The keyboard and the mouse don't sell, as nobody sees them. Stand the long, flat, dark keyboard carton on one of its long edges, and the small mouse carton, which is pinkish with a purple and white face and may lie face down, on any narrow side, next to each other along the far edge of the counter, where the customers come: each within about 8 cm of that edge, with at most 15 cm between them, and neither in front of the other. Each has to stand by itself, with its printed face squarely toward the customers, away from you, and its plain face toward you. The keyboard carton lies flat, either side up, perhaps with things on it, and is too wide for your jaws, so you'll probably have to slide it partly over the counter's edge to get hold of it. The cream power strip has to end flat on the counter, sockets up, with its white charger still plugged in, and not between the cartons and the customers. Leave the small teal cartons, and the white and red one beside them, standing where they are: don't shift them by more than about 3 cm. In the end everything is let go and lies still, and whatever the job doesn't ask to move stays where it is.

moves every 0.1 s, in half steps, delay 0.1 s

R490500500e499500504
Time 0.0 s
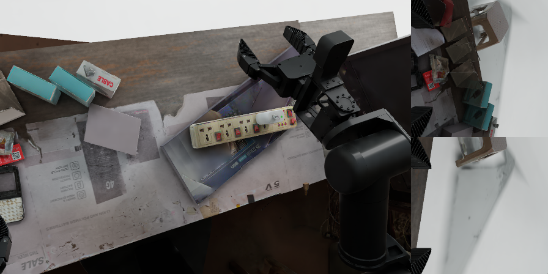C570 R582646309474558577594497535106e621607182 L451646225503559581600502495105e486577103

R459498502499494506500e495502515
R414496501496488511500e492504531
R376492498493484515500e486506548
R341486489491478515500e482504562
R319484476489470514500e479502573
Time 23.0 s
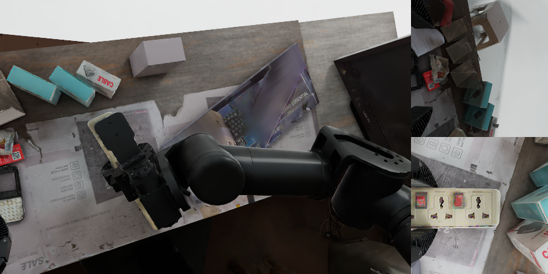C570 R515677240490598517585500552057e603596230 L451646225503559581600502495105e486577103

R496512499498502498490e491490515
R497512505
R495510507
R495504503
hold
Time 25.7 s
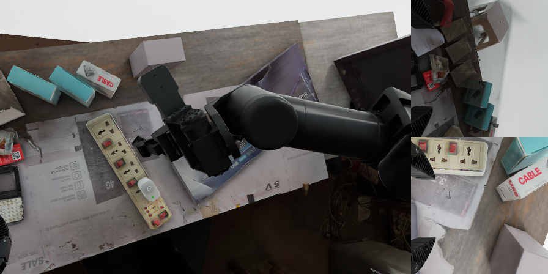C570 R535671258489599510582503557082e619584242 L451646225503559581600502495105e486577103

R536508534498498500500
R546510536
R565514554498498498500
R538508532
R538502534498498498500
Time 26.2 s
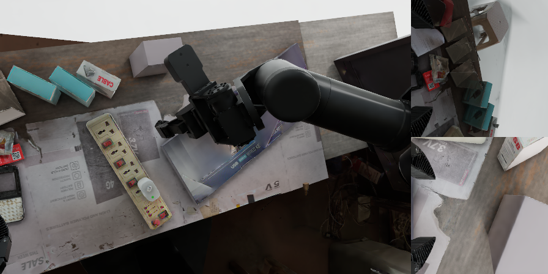C570 R546674267490599508581504558082e625579245 L451646225503559581600502495105e486577103

R548502534
R567502552499498496500
R540500532
R538498534
R548498534498498498500
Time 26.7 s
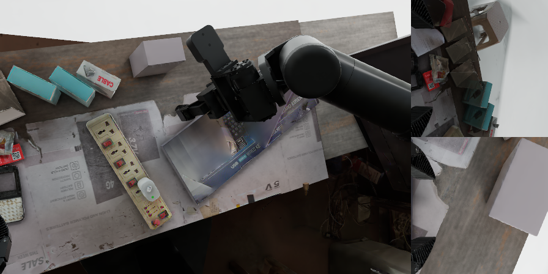C570 R556675274490599505580505560082e628575247 L451646225503559581600502495105e486577103

R568498546499500494500
R541496531
R541498529499500496500
R547498530497500495500
R553496539499502494500
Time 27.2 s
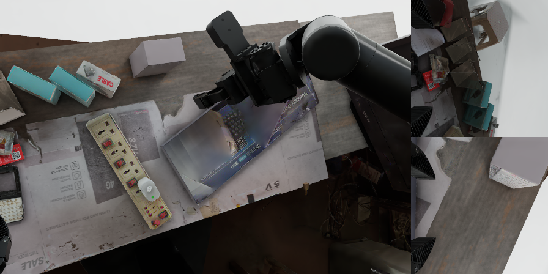C570 R569674283494600504580503560082e631571248 L451646225503559581600502495105e486577103

R543498531
R523498517
R522500513498500498500
R520500512
R522498514501500496500
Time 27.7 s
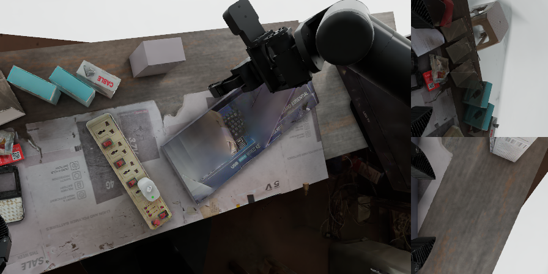C570 R576674288495600503580502560082e632569249 L451646225503559581600502495105e486577103

R518498512
R516500509
R516500509
R516500509498500498500
R516498509
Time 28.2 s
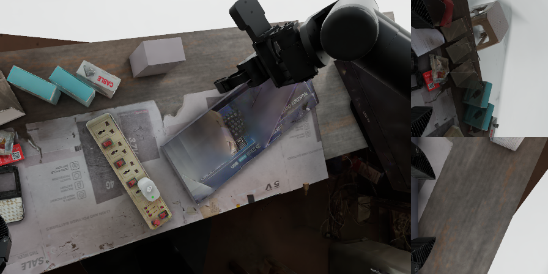C570 R580674290497600503580501560082e632568250 L451646225503559581600502495105e486577103

R509498508
R504500503
hold
hold
hold
R500520498500498498522
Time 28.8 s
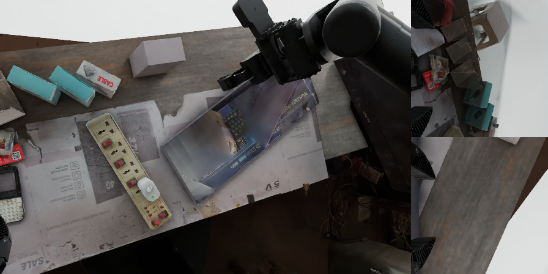C570 R581674291497600503580500560082e631568250 L451646225503559581600502495105e486577103

R498542498500498498522
R500552490498500500518
R505550485498500500508
R517532477
R521516465498502500500
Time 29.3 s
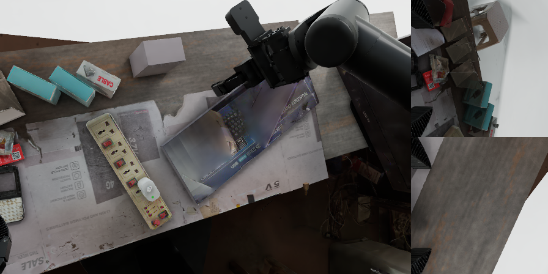C570 R582684289498600503580500560106e631570249 L451646225503559581600502495105e486577103

R530506461500506500500
R528502461500510502500
R537500448498514502500
R545504438498516500500
R549506428496516499500
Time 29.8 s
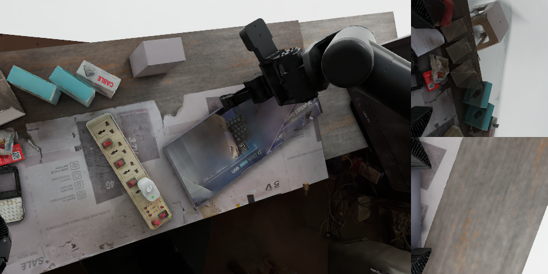C570 R590684280498600505586499552106e642571242 L451646225503559581600502495105e486577103

R547506426496516499500
R533506445496512499500
R532506443496512499500
R538504434498516500500
R532506439496512499500
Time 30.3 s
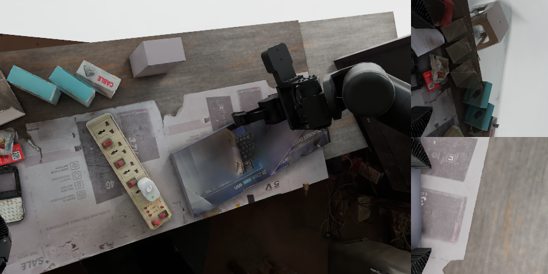C570 R599684268498600505592500539106e654569233 L451646225503559581600502495105e486577103

R532506439496510499500
R534504433498514500500
R531506439496512499500
R527506434494510499500
R530502431496512499500
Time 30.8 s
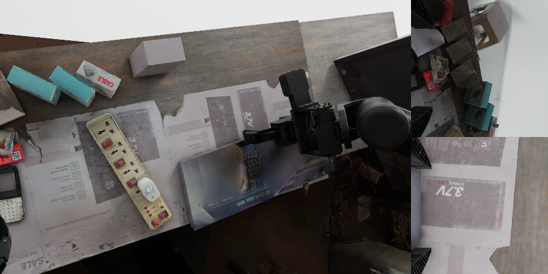C570 R605684257499600506596500529105e663566225 L451646225503559581600502495105e486577103

R527504436496508499500
R523504437496506499500
R523504433496508499500
R517482446496502497500
R506460469501496496500
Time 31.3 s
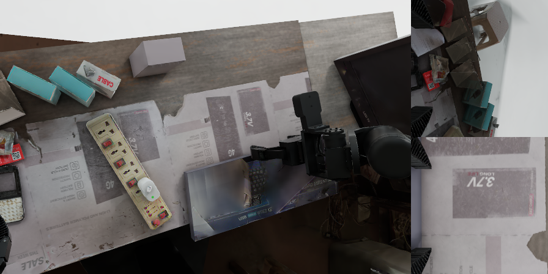C570 R611683244500600505597499522105e668561218 L451646225503559581600502495105e486577103

R497448473513486494500
R498448461520480490500
R496462436521478488500
R497474434523476488500
R498482430520478490500
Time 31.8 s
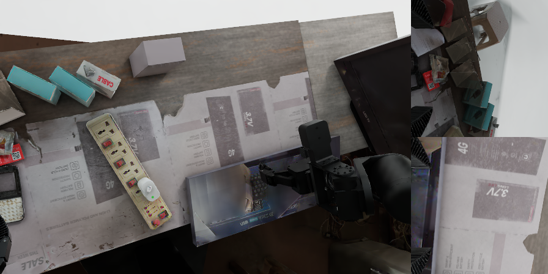C570 R611671237507596526591483537105e672556213 L451646225503559581600502495105e486577103

R499486433518480489500
R501490435518480489500
R498492436518480491500
R500492437516480491500
R500492439518480491500
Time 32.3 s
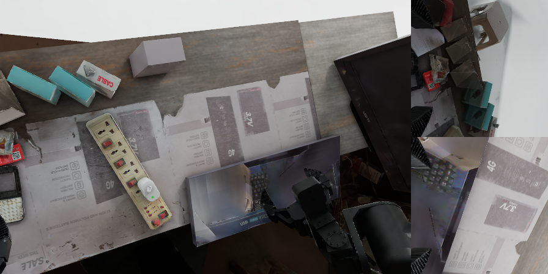C570 R612668224510588547580465548105e673560208 L451646225503559581600502495105e486577103

R500492441520478492500
R504494440520478490500
R505496444520478490500
R505496444520476490500
R505498454520478490500e496524460
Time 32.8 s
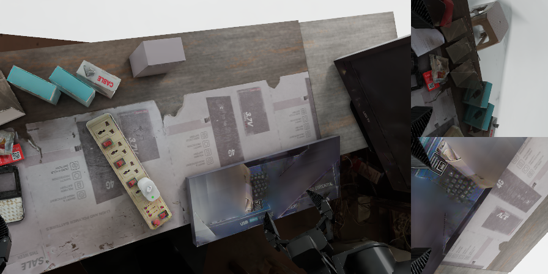C570 R612664213504574568566447553105e672566201 L451646225503559581600502495105e486577103

R504502460516482489500e496522458
R507502467518484489500
R504502468523482488500
R506508469523480486500
R509512467524482484500
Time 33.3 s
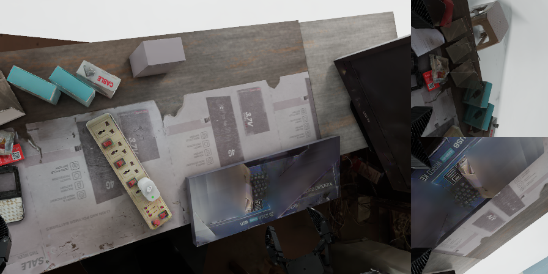C570 R612664206497558582551430551105e669572190 L451646225503559581600502495105e486577103

R510514471526484483500e483518419
R509518473526484481500
R511522476527486479500
R507522483528486481500
R509524485528486481500
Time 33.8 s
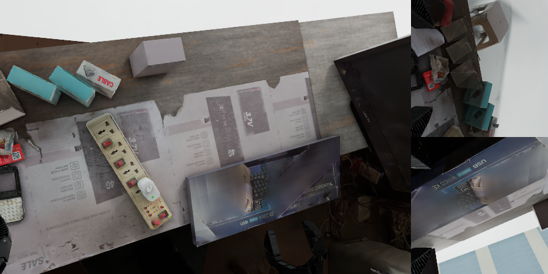C570 R612668202490535593531412537105e663578173 L451646225503559581600502495105e486577103

R509526487527488479500
R507526493527490479500
R507526497526490481500
R510526502524492480500
R509526506522492482500
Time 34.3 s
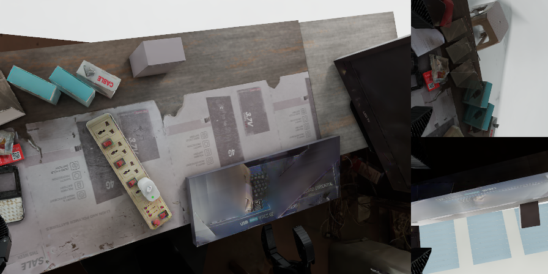C570 R612673201483513598512402516105e651585159 L451646225503559581600502495105e486577103

R506522513520494483500
R506522520519496485500
R504514523512498490500
R510510522505504493500
R502504521
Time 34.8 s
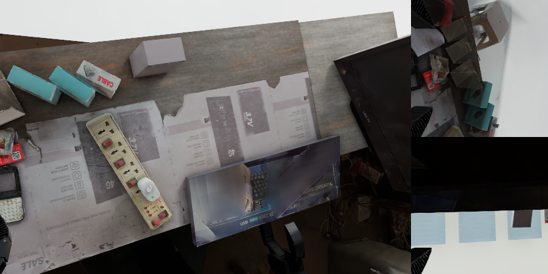C570 R613677205479503598502400503105e638591153 L451646225503559581600502495105e486577103

R496502520504500499500
R497502516e485504493
R497502516503498496500e484502491
R506504513
R504502509
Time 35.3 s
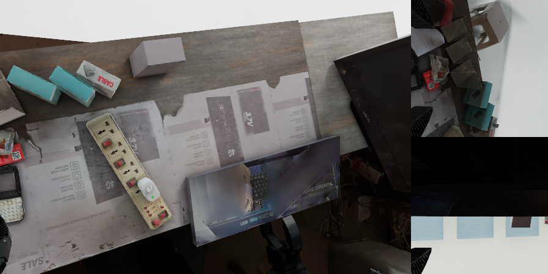C570 R612678209478501598500400501105e636592153 L451646225503559581600502495105e486577103

R499500504
hold
hold
hold
R500500502502500500460
R500500502502500500460
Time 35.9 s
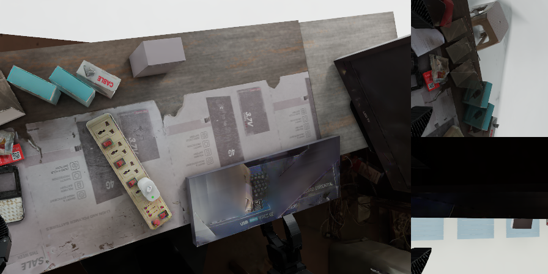C570 R612678209478500598500400500101e636592153 L451646225503559581600502495105e486577103

R500500502500500500460
R500500500500500500460
R502500498500500500460
R502500498500500500460
R500500500500500500460
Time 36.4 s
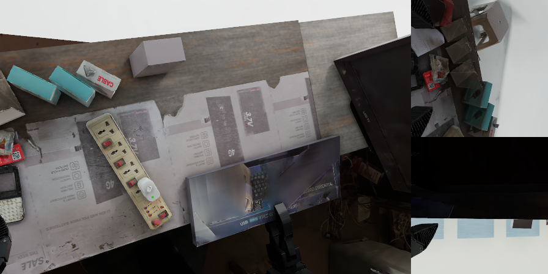C570 R611678210478500598500400500031e636593154 L451646225503559581600502495105e486577103

R500500500500500500469
R500498500502500500474
R500498500502500500474
R498498502500500500474
R497486504
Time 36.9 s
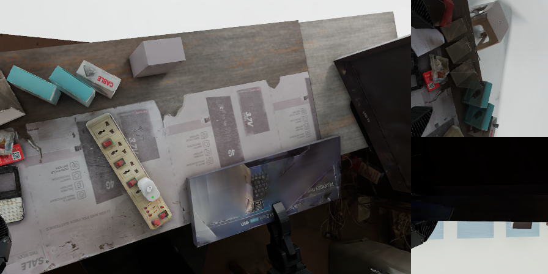C570 R611678210478501598500400501027e637592153 L451646225503559581600502495105e486577103

R500474502
R501462506498500502490
R499452514495498503490
R497446528495498505490
R495448538491498504490e547448481
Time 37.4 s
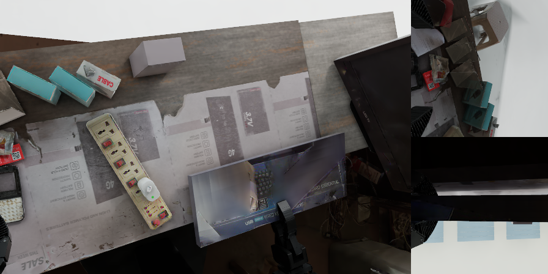C570 R611670213477504597501400504027e646584150 L451646225503559581600502495105e486577103

R489450553489498506490e547448491
R491450564488500508490
R490456569488500508490
R486460569489498506490
R488464563489498506490
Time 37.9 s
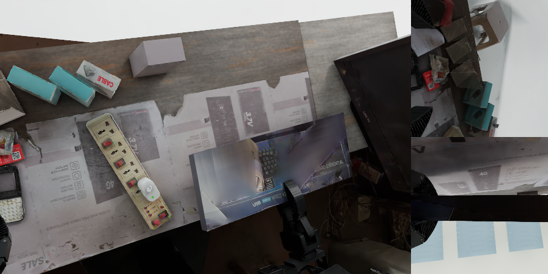C570 R608660228476516596507402518027e657574151 L451646225503559581600502495105e486577103

R487464565491500504490
R487466567491500504490
R486464571491500504490e533484539
R491472547e524490531
R486472548495498503490
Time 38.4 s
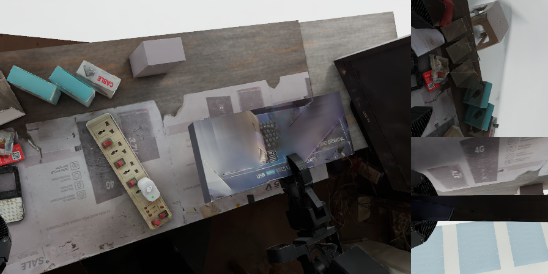C570 R606653243476523594510404526027e664569158 L451646225503559581600502495105e486577103

R487478557489500504490
R485464575493500503490
R489472553
R489472553495498503490
R490476561487500502490
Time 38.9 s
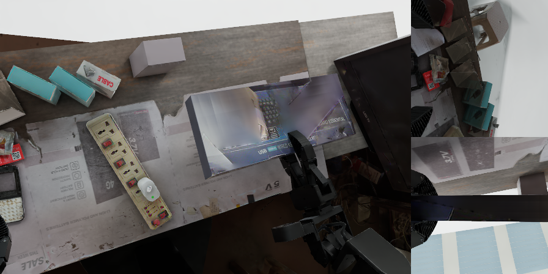C570 R603651255475534591512408537027e668568165 L451646225503559581600502495105e486577103

R486460581493500503490
R489468557e511500535
R491474555496498501490e512500541
R488478563488498500490
R486464581492498500490
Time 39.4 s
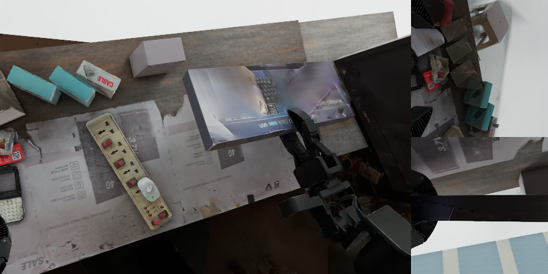C570 R601647269475543586513413547027e671568173 L451646225503559581600502495105e486577103

R487464585492498500490
R490468584490498500490
R491468576492498500490
R495472576490498498490
R496478581484496497490e500502569
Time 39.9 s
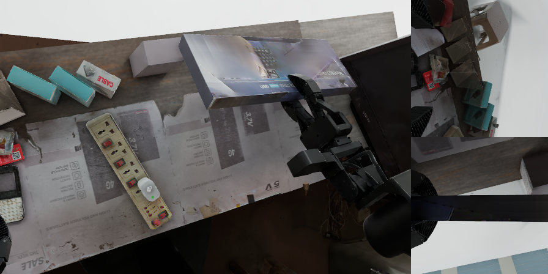C570 R599643285473555579511421560027e671569185 L451646225503559581600502495105e486577103

R498476571491496496490e500498559
R502480572489496494490
R504496572479494494490
R511492580477494491490
R511488580480492490490
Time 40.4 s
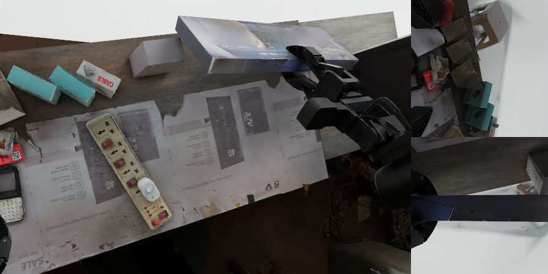C570 R600644301473572564504434575027e669570200 L451646225503559581600502495105e486577103

R511494567478492489490
R515496560476492489490
R515496550474494487490
R518496544473494484490
R513492537473494484490
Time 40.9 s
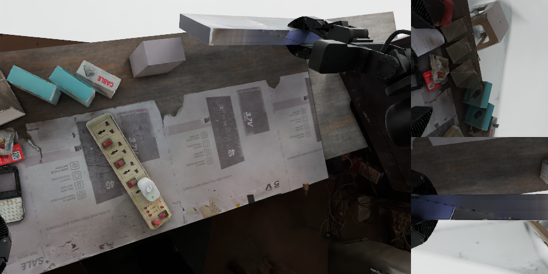C570 R603646311479589540491457590027e663571217 L451646225503559581600502495105e486577103

R511488535474494485490
R511486529473494484490
R509488524471494482490
R508494522471494482490
R507504518469494482490e444486568
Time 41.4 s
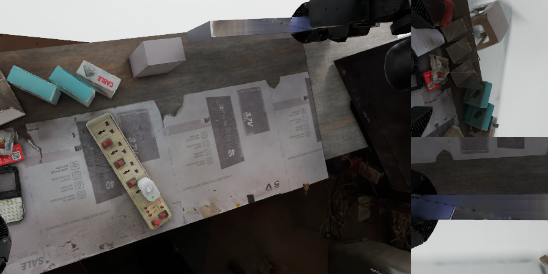C570 R606646315492599512481487597027e653572232 L451646225503559581600502495105e486577103

R506512513480496488490
R504512513493498495490
R504514503
R502512500496500497490
R500512502
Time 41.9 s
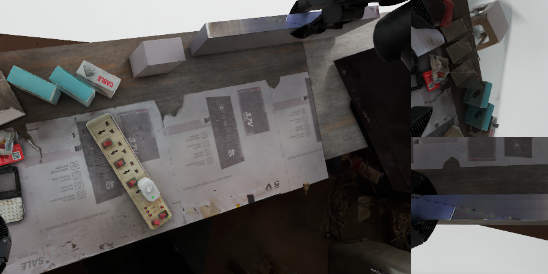C570 R607650316498600502479498598027e646571239 L451646225503559581600502495105e486577103

R500512502496500499490
R502510502
R502506502498500498490
hold
hold
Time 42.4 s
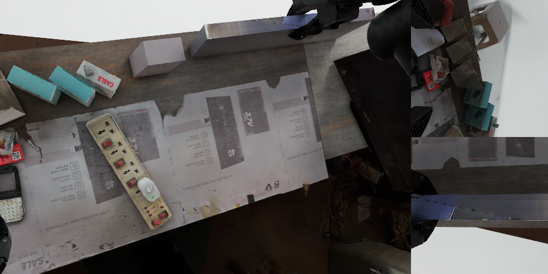C570 R607652316499600500478500598027e644572240 L451646225503559581600502495105e486577103

hold
hold
R498500502500500500540
R498500502500500500540
R500500498500500500540
R502500498498500500540
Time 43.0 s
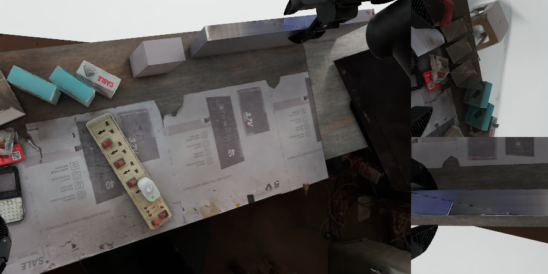C570 R607652316499600501478499598063e644571240 L451646225503559581600502495105e486577103

R503476496498500500540
R501450496500500500532
R500420492508500502518
R497404483510500502507
R496420467513500505500
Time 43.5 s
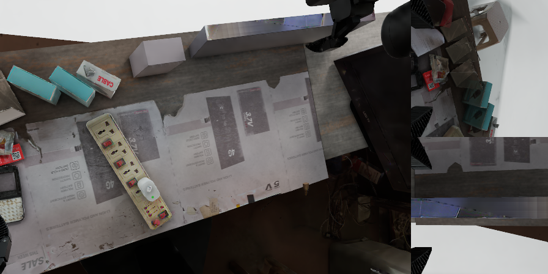C570 R607638314499600503479497598106e650567238 L451646225503559581600502495105e486577103

R496442458517498505500e562462463
R500468451514498503500e556464462
R500480457512498500500
R497490463510498502500
R500492471508500502500
